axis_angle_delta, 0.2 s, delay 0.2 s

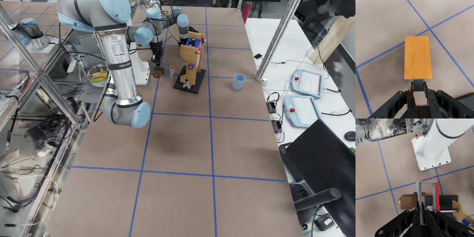R 241 -207 266, 0 4 -100, 27 96 4, 7. L 412 206 73, 12 21 -97, 86 -51 0, 30. Camera 414 -1141 1008, -3 58 -82, 100 6 0

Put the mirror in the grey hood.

right position: 0.0 0.0 0.0; gripper: 0.0
left position: 0.0 -0.1 0.3; rotation: -0.63 -0.44 -0.64 0.3; gripper: 0.0
